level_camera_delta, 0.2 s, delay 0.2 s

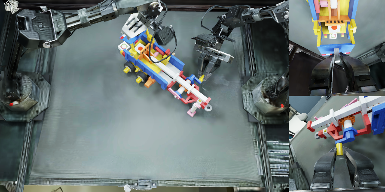R 221 917 426, -39 47 -79, -68 43 59, 12. L -31 790 542, -22 96 15, -65 -3 -76, 11. Camera 993, 0 93 35, 100 0 0

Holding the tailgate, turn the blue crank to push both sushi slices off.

R500493502499501500494 L502498498501501499494
